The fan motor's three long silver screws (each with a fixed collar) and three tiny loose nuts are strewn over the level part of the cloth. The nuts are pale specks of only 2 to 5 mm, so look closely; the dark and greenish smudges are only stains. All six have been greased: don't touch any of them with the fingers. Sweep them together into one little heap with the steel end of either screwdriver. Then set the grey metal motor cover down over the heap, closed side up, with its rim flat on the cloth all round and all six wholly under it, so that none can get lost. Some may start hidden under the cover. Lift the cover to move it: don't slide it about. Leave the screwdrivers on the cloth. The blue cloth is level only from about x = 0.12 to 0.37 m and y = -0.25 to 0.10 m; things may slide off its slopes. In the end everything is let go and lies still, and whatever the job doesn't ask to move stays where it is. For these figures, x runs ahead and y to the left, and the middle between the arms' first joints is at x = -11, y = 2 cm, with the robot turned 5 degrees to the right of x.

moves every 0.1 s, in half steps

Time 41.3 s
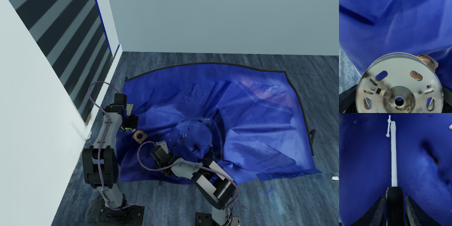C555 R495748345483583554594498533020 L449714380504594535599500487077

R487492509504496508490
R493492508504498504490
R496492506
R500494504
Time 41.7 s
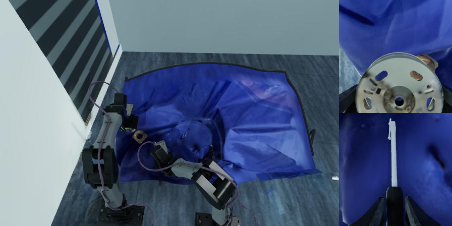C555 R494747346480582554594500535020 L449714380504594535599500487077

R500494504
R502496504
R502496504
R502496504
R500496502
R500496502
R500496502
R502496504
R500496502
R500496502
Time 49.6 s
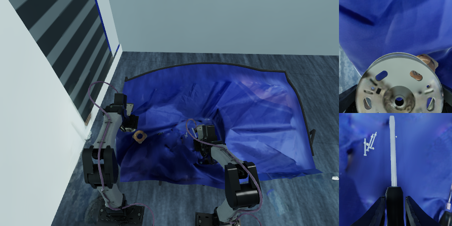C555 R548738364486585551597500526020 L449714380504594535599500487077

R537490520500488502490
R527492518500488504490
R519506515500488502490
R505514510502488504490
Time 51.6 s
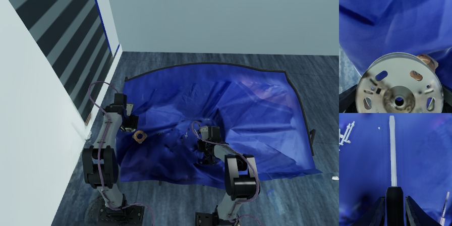C555 R553747367484585551595500530020 L449714380504594535599500487077

R496500500
hold
hold
hold
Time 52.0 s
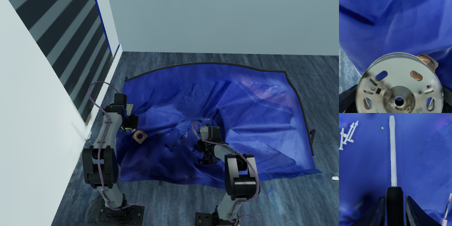C555 R553747367482584551595501532020 L449714380504594535599500487077

hold
R504504502492500498490
R508512502482500495490
R502514500484502495490
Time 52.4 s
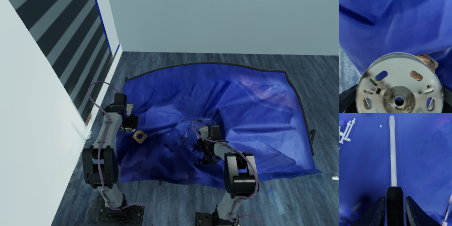C555 R553748367482586548595501532020 L449714380504594535599500487077

R496514494488502497490
R487512483492496496490
R483512481492494496490
R475512480492484496490
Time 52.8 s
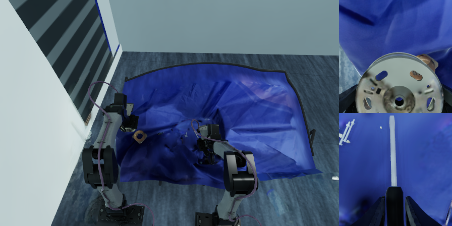C555 R552748368482587546594502533020 L449714380504594535599500487077

R473512478492474496490
R471510478494472496490
R466506476494474498490
R464502476496480500490
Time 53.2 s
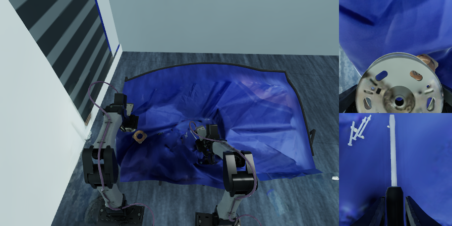C555 R550748367479587545591500542020 L449714380504594535599500487077

R465496478496484500490
R471494478498488500490
R477490479498492500490
R483490481
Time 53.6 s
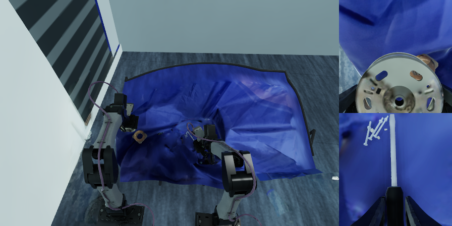C555 R546748366477587543588500547020 L449714380504594535599500487077

R487490483
R491476485
R495460486
R493448486
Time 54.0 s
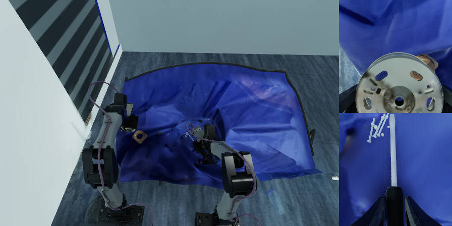C555 R546748365476588541588501548020 L449714380504594535599500487077

R494438494
R479436491500498500490
R469444486
R465456478
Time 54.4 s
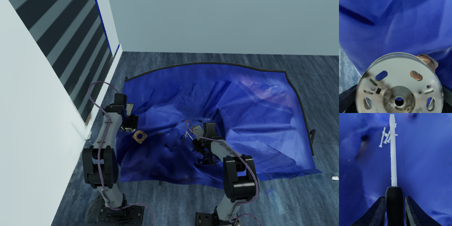C555 R543741364475588540586501550020 L449714380504594535599500487077

R469464478
R479470481
R485474483502506500490
R487478483502506500490
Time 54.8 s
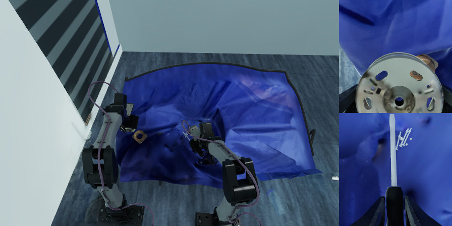C555 R539739362474588540586502552020 L449714380504594535599500487077

R487480481500506500490
R487482481500506498490
R487484481500506498490
R491484483500506498490
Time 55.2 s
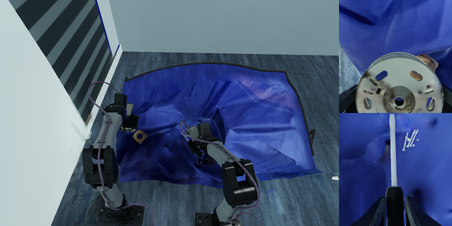C555 R536738360474588540586502551020 L449714380504594535599500487077

R497486486500506498490
R501486488500506498490
R501488490
R501488490
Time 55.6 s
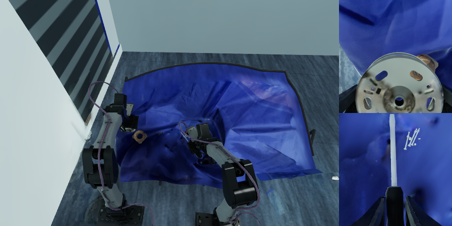C555 R536738360475588540586502551020 L449714380504594535599500487077

R501486490
R502488492
R502494494
R502500496
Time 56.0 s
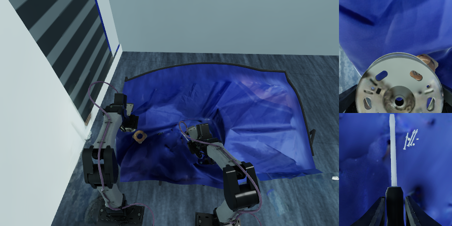C555 R536736359476588541587501549020 L449714380504594535599500487077

R500504496
hold
hold
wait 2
R492516500498502500490
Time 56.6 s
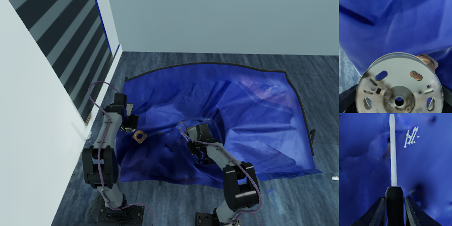C555 R536736358476588540587501549020 L449714380504594535599500487077

R484530499496506498490
R456528497496516498490
R434524494498524498490
R432518496498530500490
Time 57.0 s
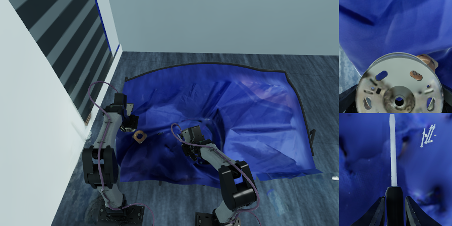C555 R530738356478589539589501546020 L449714380504594535599500487077

R432512500500536500490
R434512506502542500490
R441506512504540500490
R441506514506540502490
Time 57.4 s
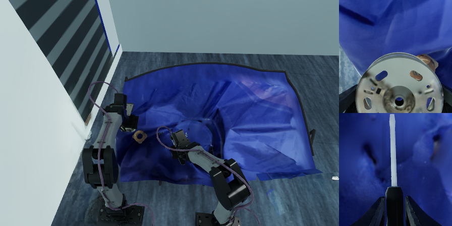C555 R515740353484590541594502534020 L449714380504594535599500487077

R447512513508540502490
R461528512512534501490
R473538514516528501490
R491544521520522503490
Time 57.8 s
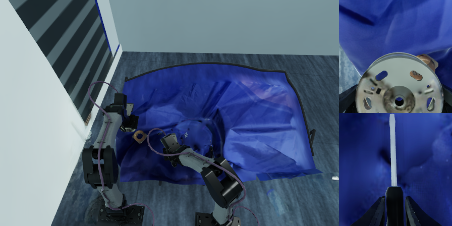C555 R507744351488588546598501522020 L449714380504594535599500487077

R503554520524516501490
R505540520520510501490
R499520522516506501490
R495504524512504501490
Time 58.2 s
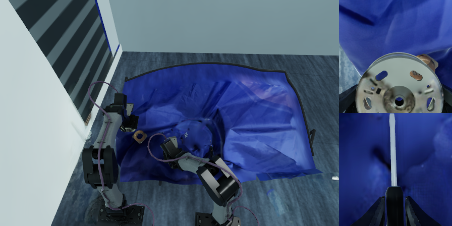C555 R508748352489585552598501518020 L449714380504594535599500487077

R499506518506504500490
R503510514504504498519
R505512512504504498519
R503508510502504498516
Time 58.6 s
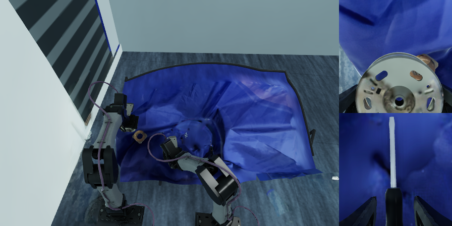C555 R508749353490583554599501517038 L449714380504594535599500487077

R502506508
R502502504
hold
R498480502
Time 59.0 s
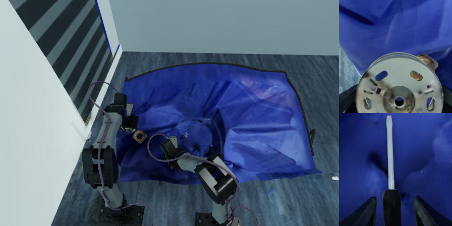C555 R508750354491583554599500516038 L449714380504594535599500487077

R498464500
R506438494 L516506499500506500490
R511414487 L534512500500510500490
R511416487 L532512500500510500490
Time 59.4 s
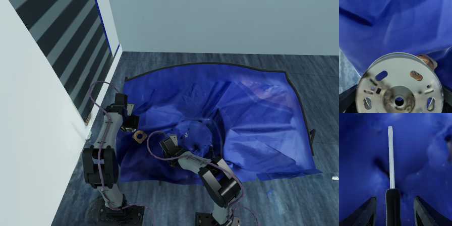C555 R508745354491584554599500516038 L450714380504594535599501486077

R527426484 L554522501500516500490
R547446477494500496500 L568532500498522500490
R560454472490500495500 L578538499498526500490
R572456468488498495500 L582542501498528500490
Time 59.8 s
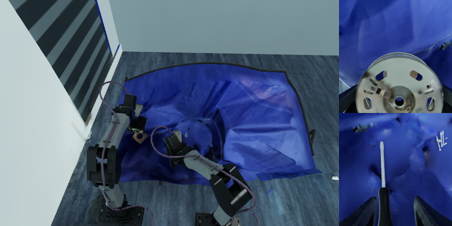C555 R513732354492582556599501513038 L461716380508593535597501475077

R576462461488494497500 L582544501498528500490
R580468457486492497500 L580544503498528500490
R581474453484490497500 L584544503498528500490
R579474453484490497500 L584542501498530500490
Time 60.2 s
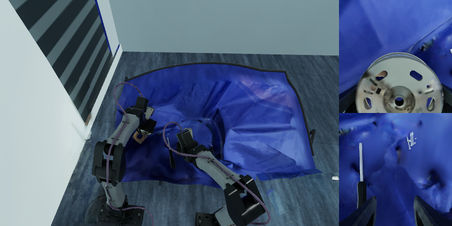C555 R527725352494583555600501510038 L474721380512594532592502462077

R575476451484488497500 L584540501498530498490
R573476449482488497500 L586536505500530498490
R573476447482488497500 L589532507502530498490
R571476450482488499500 L591526510504530496490
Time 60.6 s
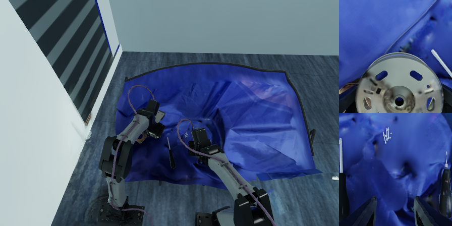C555 R541720349496586551600500508038 L486728379515595528586502449077

R567470452484486499500 L591522512504530496490
R563464456486486501500 L591522512504530496490
R556460461488486501500 L585522511502528496490
R534468466492486502500 L564518506502522496490
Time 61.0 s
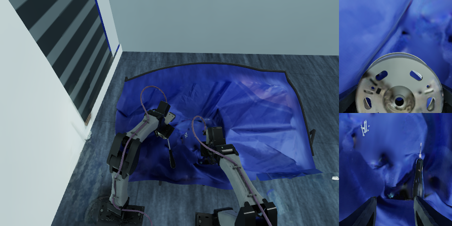C555 R554715345498588547600499506038 L499732380519594527578502438077

R526474468492484502500 L554514505502520496490
R520480469492484504500 L548512505502518496490
R520476473492486504500 L549512507502518496490
R517476475494488504500 L546512503500516496490
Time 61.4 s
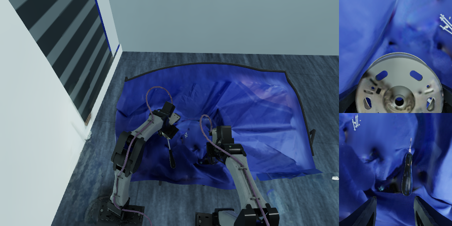C555 R560713343497590544600499508038 L505734381521594526574502432077

R509476477496488504500 L540512502500514498490
R505480478498488504500 L536510500500512498490
R503480480498490504500 L532510500500512498490
R503480482498490504500 L530510498498512498490
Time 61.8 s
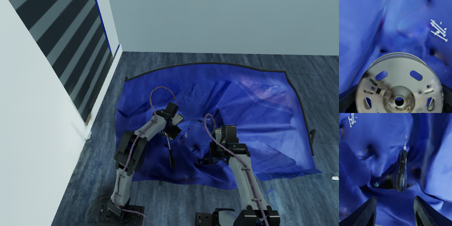C555 R563711342497591542600499509038 L509735381522594525571502429077

R503478484498490506500 L528510500498510498490
R501480484498490506500 L526510498498510498490
R495486484498490506500 L522510495498508498490
R489490485498490506500 L516510493498508498490
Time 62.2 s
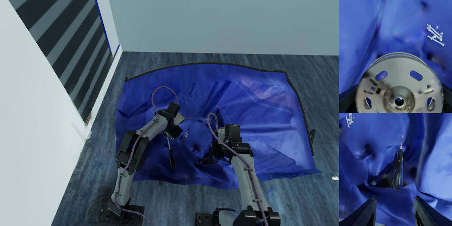C555 R565710342497591542600499509038 L511735382523594525569502428077

R487490485500492506500 L514508495498506498490
R487490487500492506500 L512508495498506498490
R487490487500492504500 L512508495498506496490
R487490487500492504500 L512508495498506496490
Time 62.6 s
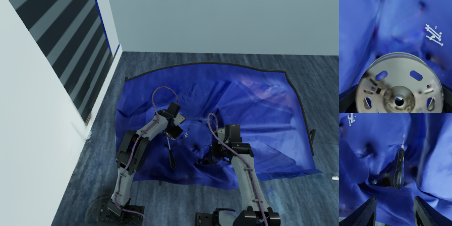C555 R565709341496591542599500511038 L511735381523594525569502427077

R489490489500494504500 L510508495
R492494493 L508506498
R496498496 L506504498
hold
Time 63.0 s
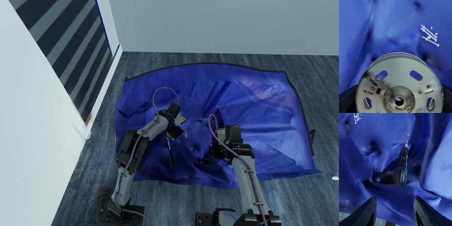C555 R563709340493591542599501513038 L513736381525594523567501426077

hold
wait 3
L512504501
L528508502
L557512507
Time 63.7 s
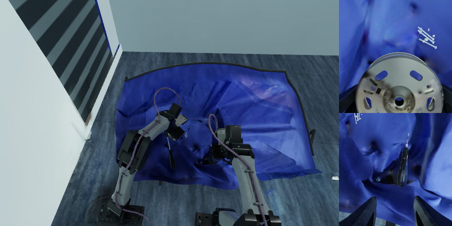C555 R563708340493591542599501513038 L515737381525594523566500425077

L577510511
L561504510
L549506507500492502490
L532508506498490504490
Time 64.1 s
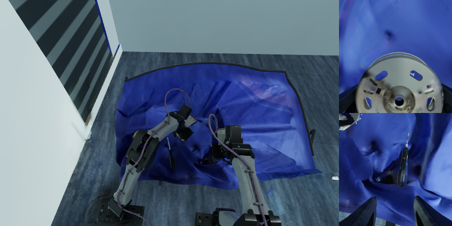C555 R563708340493591542599501513038 L528740382528593523564500423077

L531510510498490504490
L516508507498490504490
L506514502498492506490
L498518500498492506490
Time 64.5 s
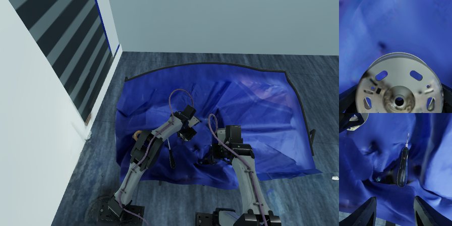C555 R563708340493591542599501513038 L532742382527594522565499424077

L496520504500492504490
L498518506500492504490
L498512506502494502490
L498514506502494502490
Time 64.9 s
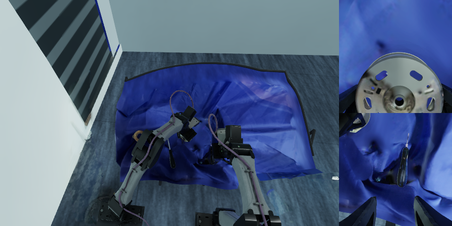C555 R563708340493591542599501513038 L532744382526594522565500424077

L496514506502494502490
L494520504502494502490
L492524500500494504490
L492524498498494504490
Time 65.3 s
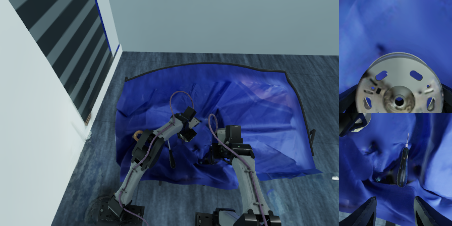C555 R563708340493591542599501513038 L533746383527594523565500424077

L492516500500494504490
L492512500500494504490
L492510500500494504490
L492508500500494504490
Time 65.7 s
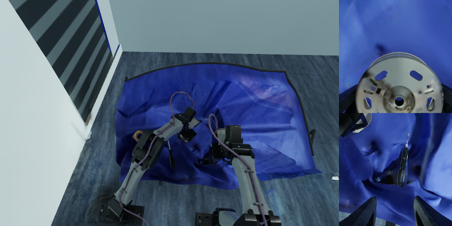C555 R563708340493591542599501513038 L533746383527594523565500424077

L492508500500494504490
L492508498
L494506498
L496504500
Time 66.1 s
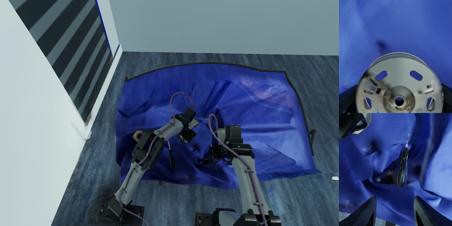C555 R563708340493591542599501513038 L532747383525594523567501426077

hold
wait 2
L502502500
L502506500
L502506500
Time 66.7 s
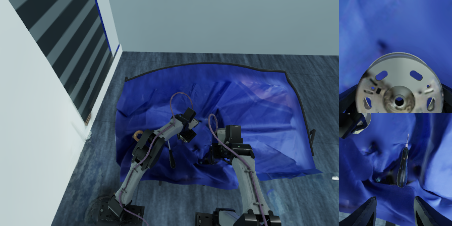C555 R563708340493591542599501513038 L532748383525594524567501426077

L500506500
L500506500
L500506498
L498506498498500500514
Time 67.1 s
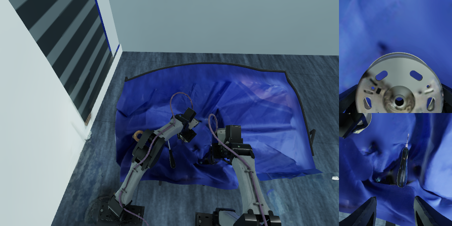C555 R563708340493591542599501513038 L532748383525594524567501426077

L498506498498500500513
L498506498498500500512
L498504498
L498504498
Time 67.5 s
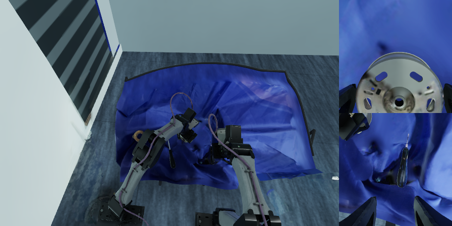C555 R563708340493591542599501513038 L532748383525594524567501426088

L498502498
L496490498
L498478498
L496454496
L494428496
L487400491
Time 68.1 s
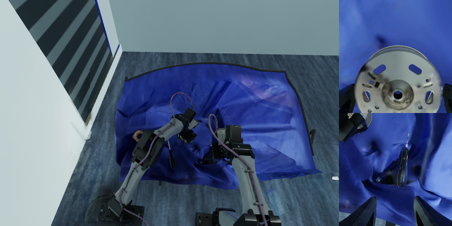C555 R563708340493591542599501513038 L531747382523595521567500426088

L479378483
L460362466506500496500
L447352453508500496500
L432360438506502498500
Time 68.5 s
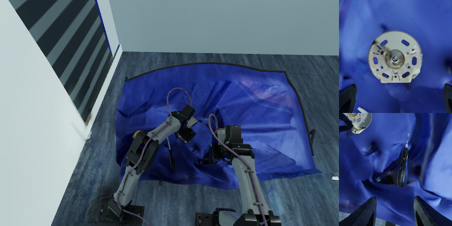C555 R563708340493591542599501513038 L527732376524595522567501426088

L422370433
L439408454
L460442474
L481468491
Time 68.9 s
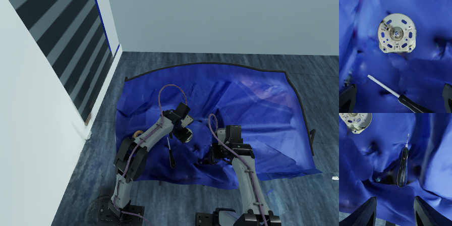C555 R563708340493591542599501513038 L520721370524594524568501426088

L488482493
L488478495
L490478497
L492478498
